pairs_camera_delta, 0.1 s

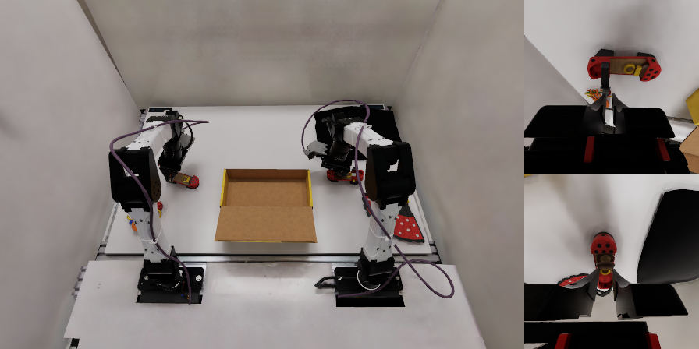R 301 -16 1064, 3 48 88, 22 -86 46, 23. L -337 5 1034, -23 50 84, 94 33 6, 12. Camera 946, -2 -54 -84

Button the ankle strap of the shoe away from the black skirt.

R: position x=+3 y=-1 z=-3 rotation rx=+0.5 ry=+0.3 rz=+0.4 grip=+1 | L: position x=+0 y=+0 z=+3 rotation rx=+11.5 ry=+4.4 rz=+1.2 grip=-12
